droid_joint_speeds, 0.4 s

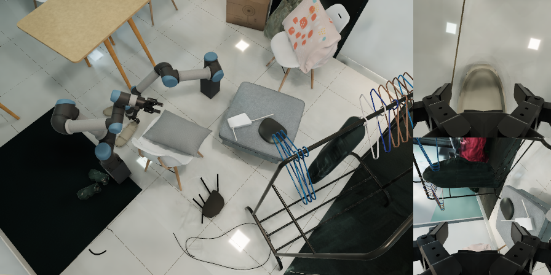R joints -140 -114 103 -150 -95 92, 291 -207 940, 77 54 -33, -27 -19 -94, 85. L joints -300 -14 54 229 -90 -221, -280 -171 64, 0 0 -100, 98 20 0, 85. Camera 1166 -756 2529, -30 33 -90, 75 67 0

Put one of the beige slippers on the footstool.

[0.00, 0.00, 0.00, 0.00, 0.00, 0.00, 0.00, 0.00, 0.17, -0.12, -0.05, 0.00, 0.00, 0.00]
